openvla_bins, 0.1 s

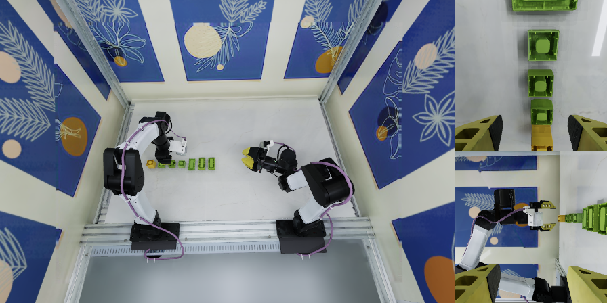R 68 19 916, -94 -28 19, 2 53 85, 54. L -278 21 1011, 1 49 87, 1 87 -49, 54. Camera 965, -1 -51 -86

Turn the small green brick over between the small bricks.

128 128 128 128 128 128 147 128 128 128 128 128 128 149
